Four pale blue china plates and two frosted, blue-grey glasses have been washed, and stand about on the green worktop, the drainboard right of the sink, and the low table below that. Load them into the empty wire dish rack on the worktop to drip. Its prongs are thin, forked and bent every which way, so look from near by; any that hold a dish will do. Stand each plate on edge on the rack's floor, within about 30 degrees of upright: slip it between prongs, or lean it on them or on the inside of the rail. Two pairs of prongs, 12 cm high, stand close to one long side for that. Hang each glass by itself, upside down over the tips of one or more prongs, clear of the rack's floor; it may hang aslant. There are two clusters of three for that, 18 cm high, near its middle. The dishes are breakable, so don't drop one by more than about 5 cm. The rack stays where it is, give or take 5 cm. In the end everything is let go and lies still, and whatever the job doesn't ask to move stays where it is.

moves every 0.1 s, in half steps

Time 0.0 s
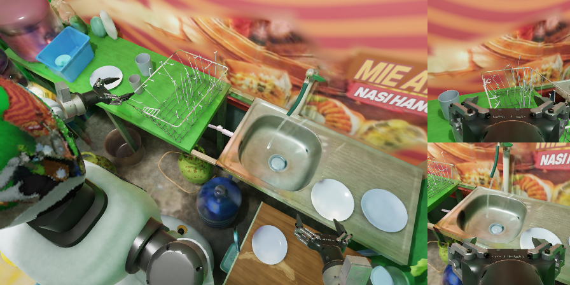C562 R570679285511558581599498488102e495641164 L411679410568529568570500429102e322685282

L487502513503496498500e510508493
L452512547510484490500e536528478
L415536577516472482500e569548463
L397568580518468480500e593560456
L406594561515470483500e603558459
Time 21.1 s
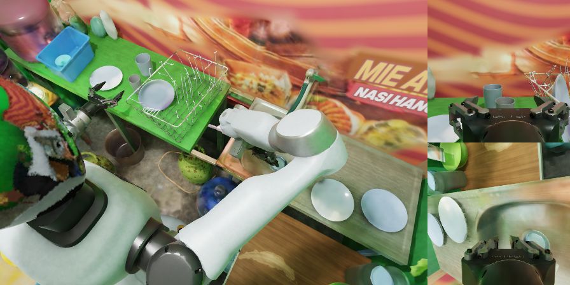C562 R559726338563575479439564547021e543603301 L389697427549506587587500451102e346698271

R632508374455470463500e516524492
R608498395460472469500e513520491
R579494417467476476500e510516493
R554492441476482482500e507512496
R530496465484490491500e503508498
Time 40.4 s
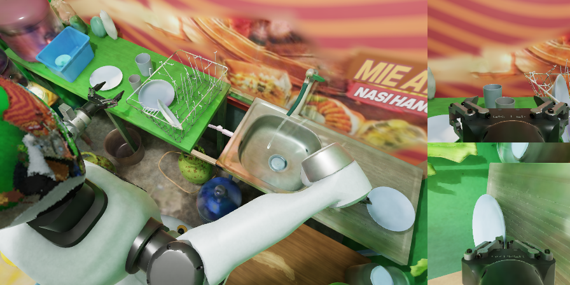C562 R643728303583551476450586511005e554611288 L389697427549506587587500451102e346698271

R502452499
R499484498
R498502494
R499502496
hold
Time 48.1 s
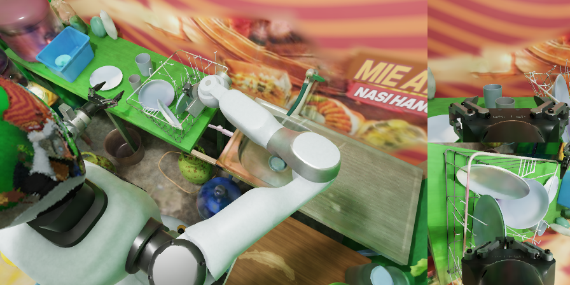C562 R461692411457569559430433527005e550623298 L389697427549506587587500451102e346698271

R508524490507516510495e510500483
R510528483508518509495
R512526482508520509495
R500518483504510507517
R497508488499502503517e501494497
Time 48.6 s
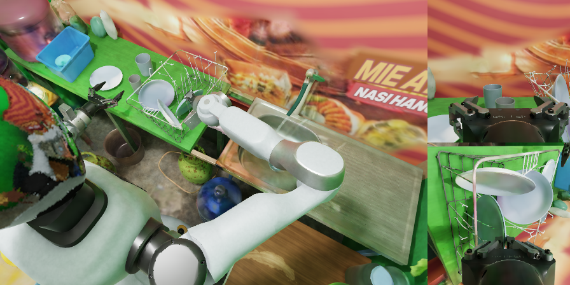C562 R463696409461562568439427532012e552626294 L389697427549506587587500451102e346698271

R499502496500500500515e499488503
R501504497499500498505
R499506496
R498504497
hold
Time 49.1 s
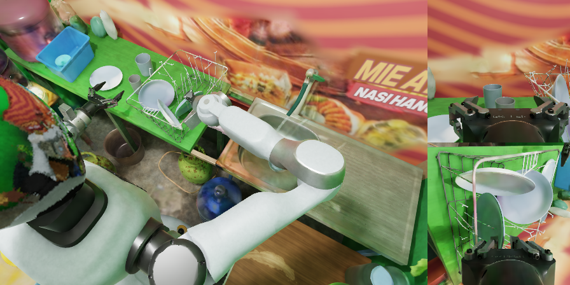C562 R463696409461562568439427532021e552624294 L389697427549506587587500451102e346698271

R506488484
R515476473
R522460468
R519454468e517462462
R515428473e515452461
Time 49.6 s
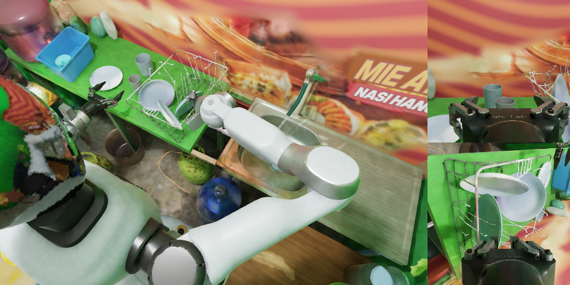C562 R467688402461563568439427533021e556619287 L389697427549506587587500451102e346698271

R516408474
R523392477
R530390477
R546398471
R556404465
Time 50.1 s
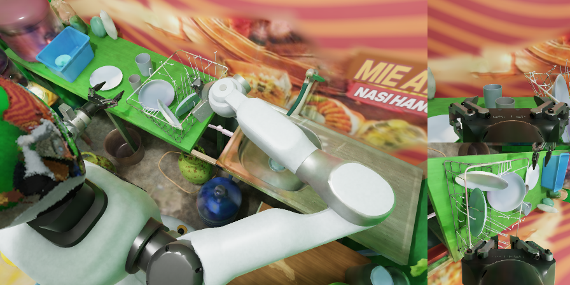C562 R474664395461563567439428532021e559608274 L389697427549506587587500451102e346698271

R567416457
R569422453
R546454471
R516482492
hold
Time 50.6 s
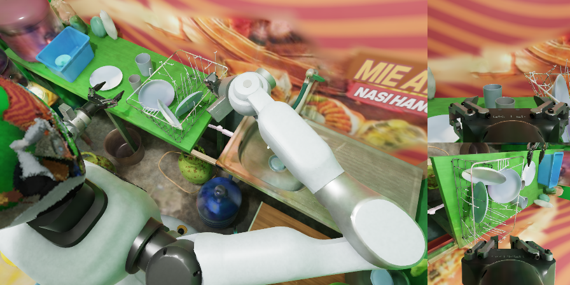C562 R484652388461562568439427532021e562606260 L389697427549506587587500451102e346698271

hold
hold
hold
L502524503500500500474
L504546507500500500474
L504564507497500499481e468486510
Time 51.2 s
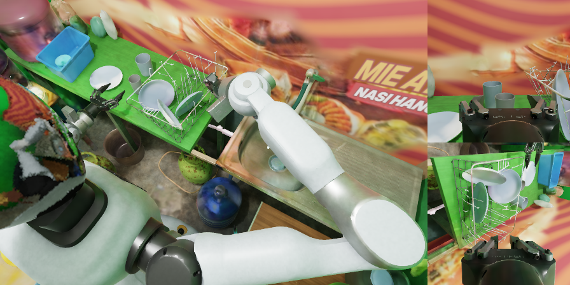C562 R484652388461562568439427532021e562606260 L389702428549505587587500451079e346699271

L504562507497500499495e455482512
L505568504
L505568504
L504562509e479496522
L506558513e471494529
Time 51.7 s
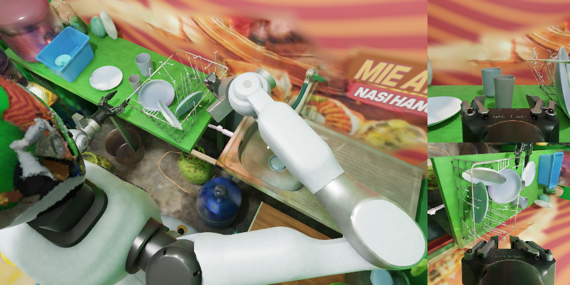C562 R484652388461562568439427532021e562606260 L391716430549505587587500451076e341697275

L512554521
L516548528
L520534537
L521530541e494512552
L523524545e491510554
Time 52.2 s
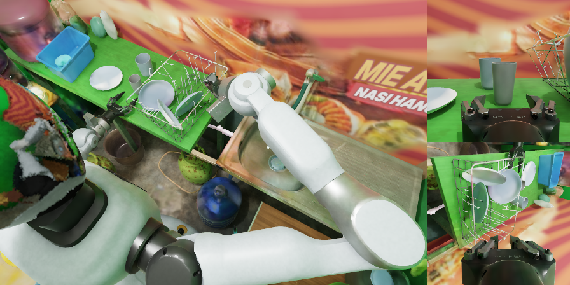C562 R484652388461562568439427532021e562606260 L396725438549506587587500451076e340700285

L526520545
L526516545
L523510545
L523508545
L523506545
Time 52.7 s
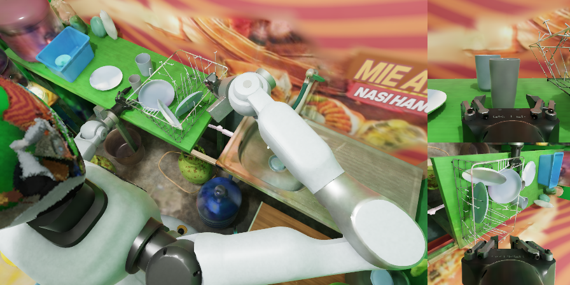C562 R484652388461562568439427532021e562606260 L402727449549506587587499451076e343703296

L514504527500500500460
L502504511500500500460
L498506501500500500460
L500502500500500500460
L500502500500500500460
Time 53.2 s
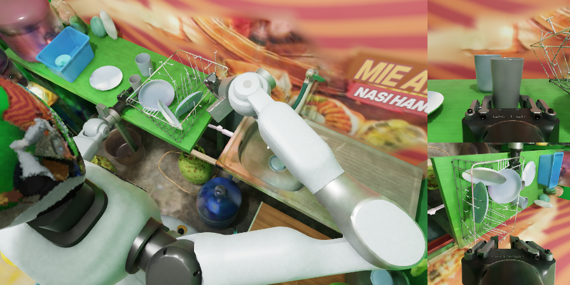C562 R484652388461562568439427532021e562606260 L403728451549506587587499451047e344704299

L500502500500500500460
L500502500500500500460
L500476500
L500450500
L501408502507500507490
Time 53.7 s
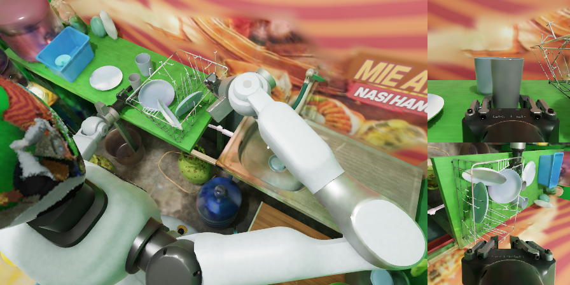C562 R484652388461562568439427532021e562606260 L403723451549507587587500451047e343704299

L505384504513498513490
L513374505519496521490
L518378505524494525490
L524378508526496524490
L529384507526496524490
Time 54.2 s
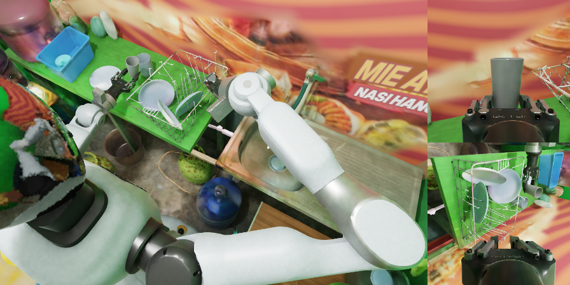C562 R484652388461562568439427532021e562606260 L405697453543503590587525457047e338701301

L532380512527496522490
L538382513529496521490
L542386515531496520490
L545390516531498520490
L547396519530498519490
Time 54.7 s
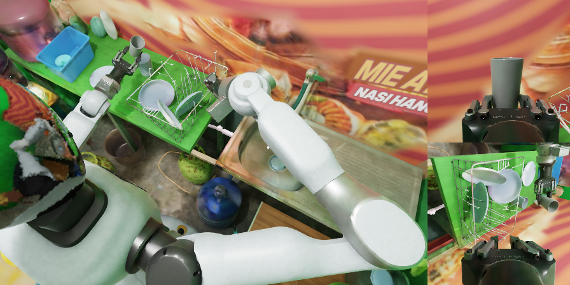C562 R484652388461562568439427532021e562606260 L414671458541489591580552470047e338700313

L549396522531496517490
L555402523531498517490
L557408527531498517490
L556414529531496517490
L560416532531496517490
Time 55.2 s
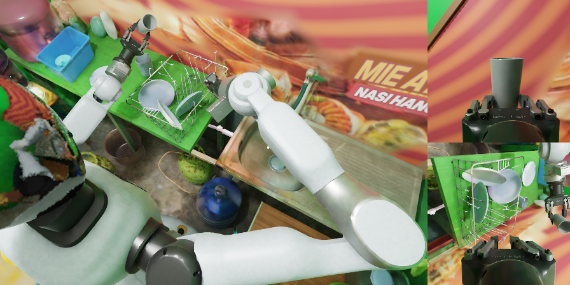C562 R484652388461562568439427532021e562606260 L429648464541471586570570490047e342698330

L535450520518498509490
L509482506
hold
hold
L499496498
L499496498
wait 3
L503494501e501498504
L512488504508498504490e505496514
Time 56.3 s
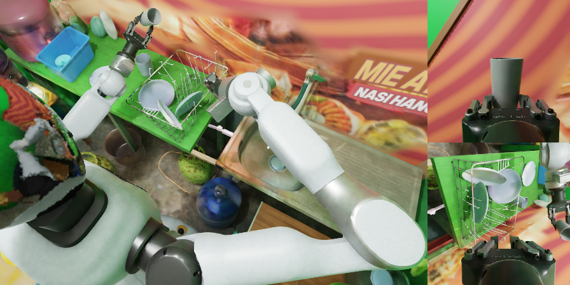C562 R484652388461562568439427532021e562606260 L432644466541467585568573495047e344697337

L526476509516498509490e509492528
L539470512523496513490e515488540
L551458511530494516490e519482550
L568452504536496521490e523476559
L580442497544496526490e523470566
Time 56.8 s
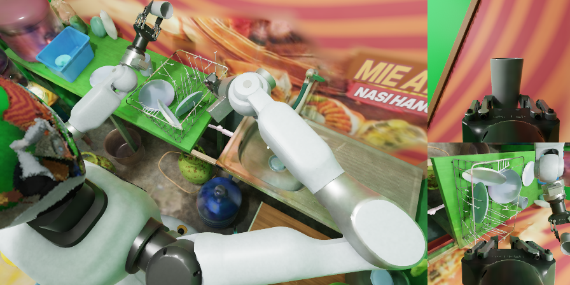C562 R484652388461562568439427532021e562606260 L444632467544451575556580519047e348693348

L592438486552498527490e525462572
L603442471557500531490e526454574
L610452459561502533490e525446575
L614464447566504537490e523438574
L613484438569508540490e521432570
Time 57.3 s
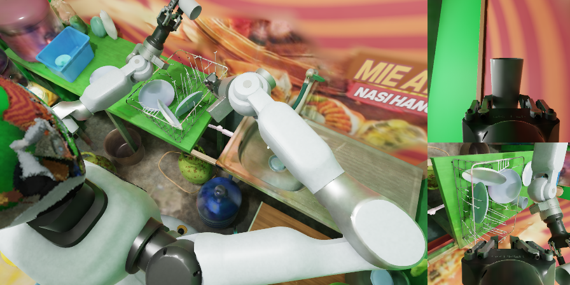C562 R484652388461562568439427532021e562606260 L472618453564433538535569563047e354680366

L604508436568510543490e517428564
L592536440566512547490e513424559
L572560449564514551490e509422552
L547580466559514552490e506422544
L522592485554514551490e504424538
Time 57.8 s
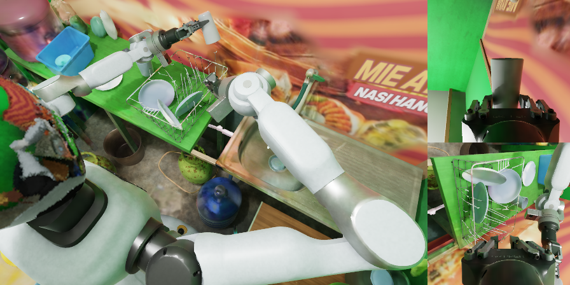C562 R484652388461562568439427532021e562606260 L492631436591459491524534591047e356661379

L500602500546512551490e501428530
L478600517538508549490e497434524
L463590528532506544490e495440518
L455574533526506538490e497448514
L455560533520504533490e498458511
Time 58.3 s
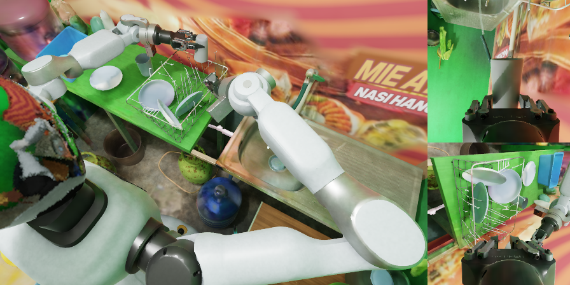C562 R484652388461562568439427532021e562606260 L486655439597503476524514596047e356646384

L460540530513500523490e496470505
L475522520506500513490e497482502
L490508510e501494502
L501498504
L502496503
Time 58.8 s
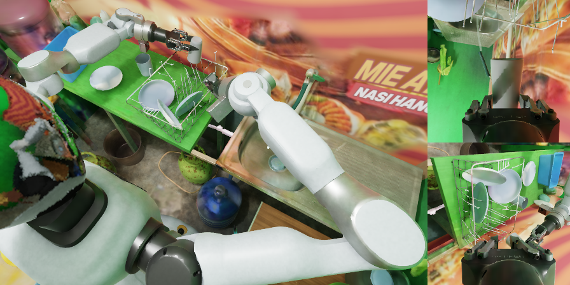C562 R484652388461562568439427532021e562606260 L481660442596512476523512597047e356643385

L502496503
L502496503
L502496503
L501496502
L501496502
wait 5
L501520504497500499490
L502540511492502498490
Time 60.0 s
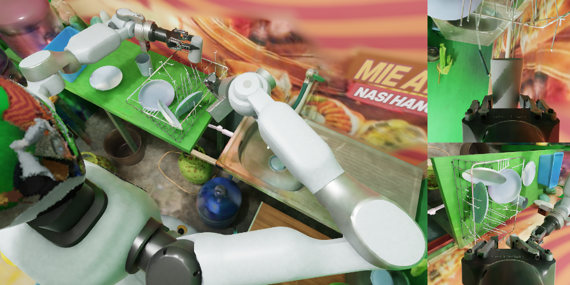C562 R484652388461562568439427532021e562606260 L482660442596511475524513596047e357644385

L500560510491502501490
L497562509
L493558507
L497560502
L498562501
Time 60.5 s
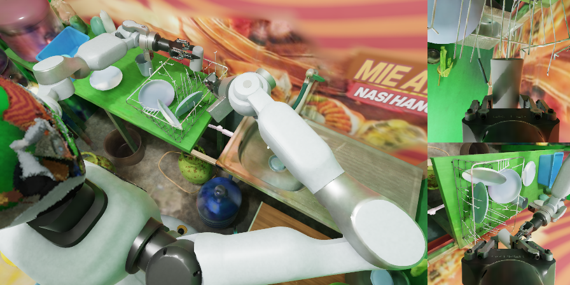C562 R484652388461562568439427532021e562606260 L482674444596510474524515596047e363649386

L498560501
L496554501
L496548501
L496540501
L497534499
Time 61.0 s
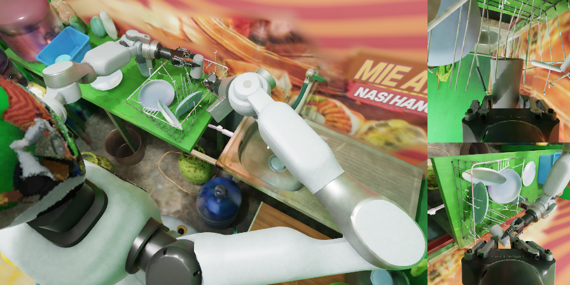C562 R484652388461562568439427532021e562606260 L481684444596510475524515596047e367653385

L497528499
L499526498
L499518498497500499514
L498510497497502499512
L497506499500500500510
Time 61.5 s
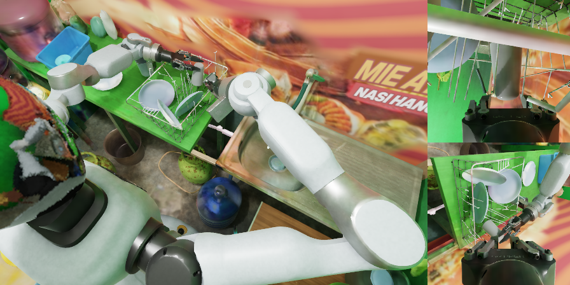C562 R484652388461562568439427532021e562606260 L481687444596509474524516596056e369654385

L497506499
L498506497
L499508496
L499508496
L491490501
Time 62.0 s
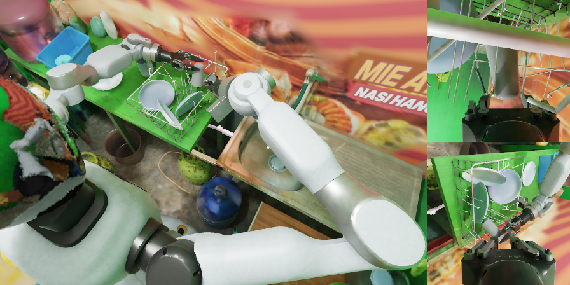C562 R484652388461562568439427532021e562606260 L481687444596510474524516596057e368654385

L483472504
L478450507
L482438505
L478424507501498502500
L476412511503496505500
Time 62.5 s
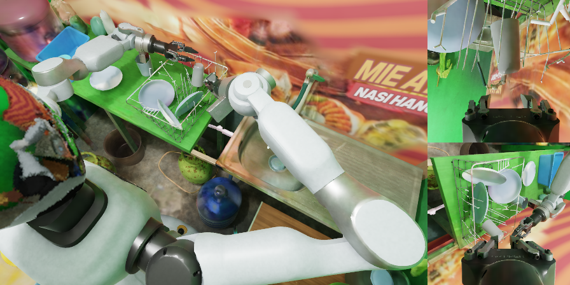C562 R484652388461562568439427532021e562606260 L475674447596512476522517596057e360648385

L471408517508490512462
L473412521510484515462
L486446507507492510472
L502480492502500503490e490478500
L506504491
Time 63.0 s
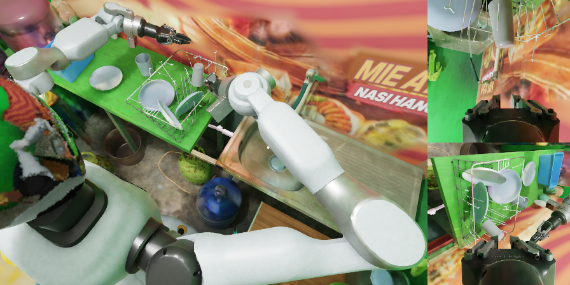C562 R484652388461562568439427532021e562606260 L471661450597520484513514598020e350639384

hold
L500496500
L501496502
hold
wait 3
L495504503500498500500e496504498
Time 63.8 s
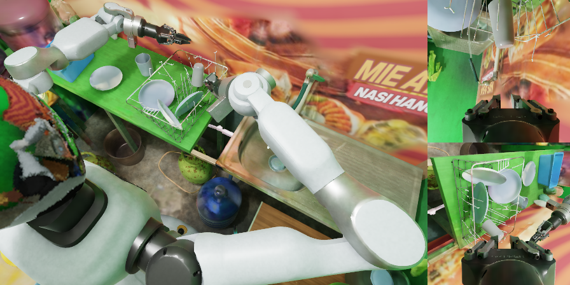C562 R484652388461562568439427532021e562606260 L471661450597520484513514598020e348639383

L477522516496490501500e480510489
L448548530492480503500e455518477
L420572542487470506500e434524463
L396584546487462509500e417522450
L372592546487456513500e406512436
